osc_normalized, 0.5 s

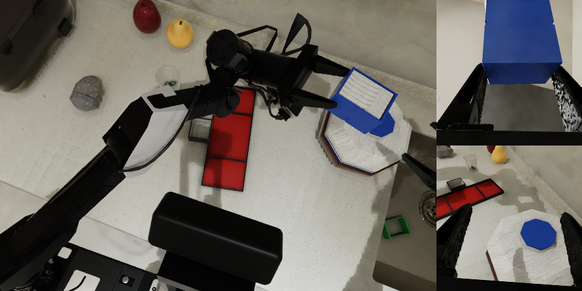R 428 -304 241, 46 88 -13, 88 -47 -5, 83. L 423 -110 346, -20 -90 39, 97 -25 -7, 58. Camera 156 0 781, 27 8 -96, 32 -95 1

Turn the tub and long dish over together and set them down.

[-0.088, 0.237, 0.277, 0.073, -0.013, 0.131, -0.63, 0.000, 0.000, 0.000, 0.000, 0.000, 0.000, 0.13]
